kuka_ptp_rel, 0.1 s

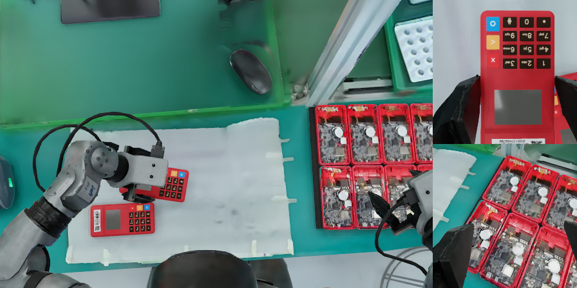R joints 20 -47 -59 -29 21 58 72, 187 -320 146, 69 30 -66, 39 -92 -1, 79. L joints -50 70 -44 -17 -17 27 -72, 234 106 66, -12 -49 -86, -98 21 1, 63. Camera 98 -5 939, 22 -1 -97, -7 -100 0

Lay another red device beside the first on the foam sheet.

R: GRIP(79.8)
L: PTP_REL {A1 1.27, A2 1.33, A3 0.86, A4 3.18, A5 -0.36, A6 -3.07, A7 -0.55}
L: GRIP(43.4)
